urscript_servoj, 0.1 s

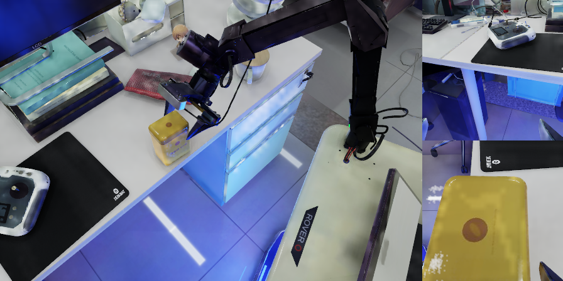R joints 16 107 75 -22 -38 -42, 408 -78 101, 24 71 -66, 94 -34 -2, 82. L joints -4 0 0 -9 -7 4, 235 301 121, 98 5 -19, 4 -100 -8, 87. Camera 141 270 724, 24 -47 -85, -89 -46 0
servoj([0.2709, 1.8748, 1.3036, -0.3874, -0.6674, -0.7375]) # right
rq_move(14) # right
servoj([-0.0689, -0.0045, 0.0087, -0.1596, -0.1250, 0.0705]) # left
rq_move(0) # left

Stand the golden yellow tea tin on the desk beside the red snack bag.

servoj([0.2113, 1.7877, 1.3336, -0.5366, -0.7051, -0.8109]) # right
rq_move(13) # right
